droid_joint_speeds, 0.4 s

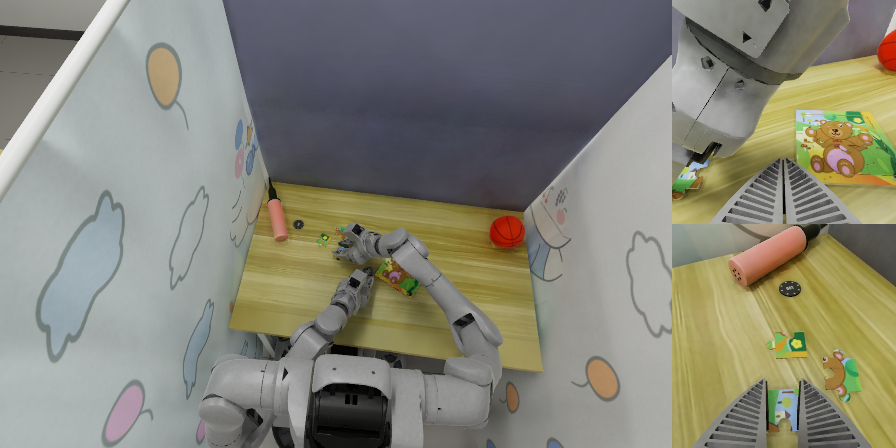R joints -42 -30 -41 -113 15 -71 34, 514 45 21, 29 54 -79, 88 -47 0, 33. L joints 94 10 35 -140 0 57 12, 428 -64 50, 76 -37 -54, -45 -90 0, 0. Camera -85 33 1292, 48 2 -88, 8 -100 2

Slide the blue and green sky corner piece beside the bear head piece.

[0.00, 0.00, 0.00, 0.00, 0.00, 0.00, -0.01, 0.58, 0.00, 0.00, 0.00, 0.00, 0.00, 0.00, 0.00, 1.00]
